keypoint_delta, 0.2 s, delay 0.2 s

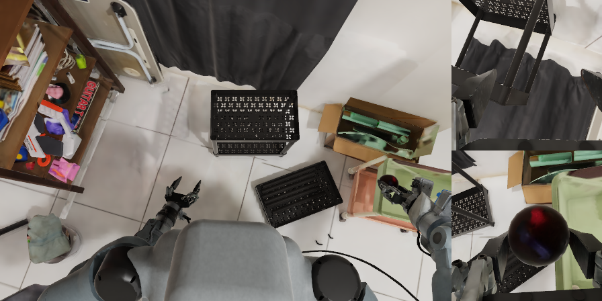R 503 1003 116, -7 83 56, 96 21 -20, 57. L -130 1183 152, 38 50 78, -91 35 22, 80. Camera 1445, 0 98 22, 100 0 0

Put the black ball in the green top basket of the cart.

R561503487552507495476486511 L500500500496502501504499499
